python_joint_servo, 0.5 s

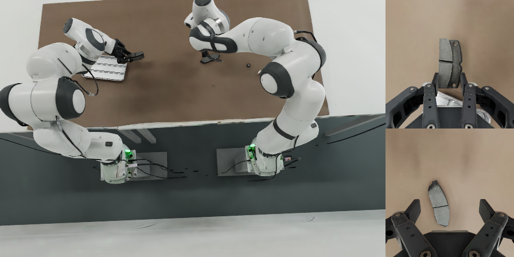R joints 14 17 18 -110 -9 126 -60, 522 -93 73, 0 -3 -100, 99 12 0, 87. L joints -8 -2 1 -138 -43 135 106, 496 298 76, 8 -49 -87, -98 -22 3, 40. Camera -177 -17 1162, 24 0 -97, -5 -100 -1
right.servo_j([0.240, 0.303, 0.313, -1.928, -0.149, 2.206, -1.042])
right.gripper.move(0.087)
left.servo_j([-0.138, -0.035, 0.026, -2.416, -0.754, 2.352, 1.847])
left.gripper.move(0.040)

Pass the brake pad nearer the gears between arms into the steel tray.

right.servo_j([0.157, 0.232, 0.321, -2.081, -0.094, 2.308, -1.250])
left.servo_j([-0.059, -0.165, 0.101, -2.553, -0.768, 2.394, 1.864])
left.gripper.move(0.000)
